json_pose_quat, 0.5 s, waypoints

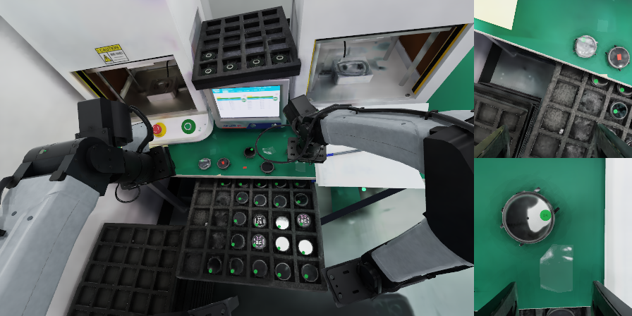R 342 -205 58, 27 -9 -96, -38 -92 -2, 53. L 343 188 221, 46 1 -89, 1 -100 0, 60. Camera 59 -1 607, 54 -1 -84, -25 -96 -15
{"right": {"position": [0.342, -0.205, 0.058], "rotation": [0.017, 0.970, -0.195, 0.141], "gripper": 0.053}, "left": {"position": [0.343, 0.188, 0.221], "rotation": [0.002, -0.971, -0.006, -0.239], "gripper": 0.060}}

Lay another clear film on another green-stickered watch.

{"right": {"position": [0.339, -0.207, 0.051], "rotation": [0.031, 0.970, -0.199, 0.137], "gripper": 0.052}, "left": {"position": [0.334, 0.190, 0.222], "rotation": [-0.003, -0.973, 0.017, -0.231]}}
